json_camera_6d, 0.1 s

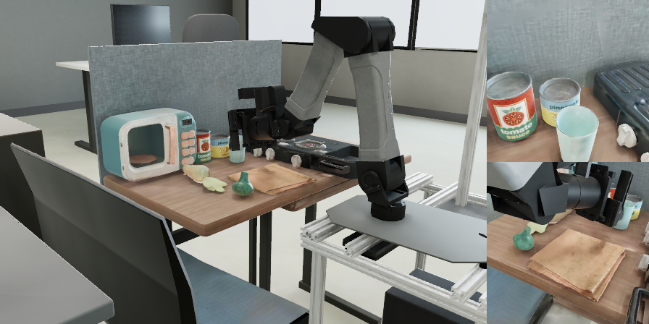R 2 -43 1217, -41 -4 91, 91 -12 40, 71. Camera 379, 0 -96 -29
{"arm": {"position": [0.002, -0.043, 1.217], "rotation": [-0.094, -0.992, -0.086, 0.908, -0.121, 0.400], "gripper": 0.071}}

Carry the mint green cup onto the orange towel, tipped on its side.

{"arm": {"position": [0.004, -0.043, 1.222], "rotation": [-0.106, -0.990, -0.092, 0.908, -0.134, 0.397], "gripper": 0.071}}
